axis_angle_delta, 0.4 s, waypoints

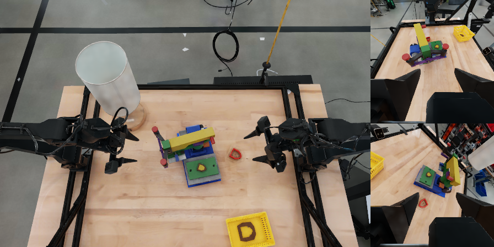R 4 -197 214, 2 76 -65, 77 41 49, 75. L -4 198 215, -1 -76 -65, -100 3 -2, 67. Camera -271 15 1049, 40 1 -92, 1 -100 -1

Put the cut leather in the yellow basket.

done
